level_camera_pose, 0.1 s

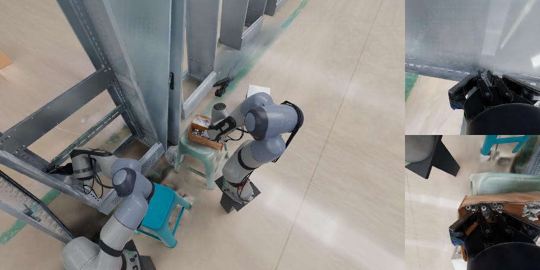R 92 1148 695, -1 100 -5, -92 1 38, 23. L -912 1085 440, -99 11 -8, -10 -99 -13, 26. Camera 1208, 0 84 54, 100 0 0
R523787424499600495408501538023 L272771360401511492490401487026

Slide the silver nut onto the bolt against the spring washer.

R523787424499600495407501538000 L272771360401511492490401487025
